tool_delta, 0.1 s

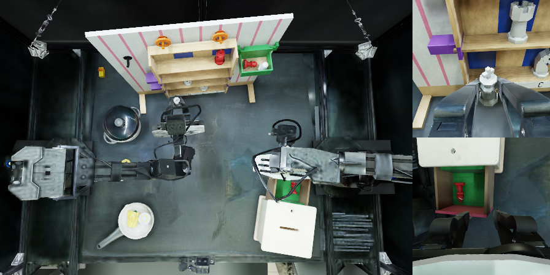R 226 717 -31, 23 96 -17, -96 25 13, 36. L -81 734 190, -9 24 97, 99 -1 10, 17. Camera 855, 1 99 11, 100 -1 0

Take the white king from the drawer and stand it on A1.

R500500500500500500501 L499500501500500501483
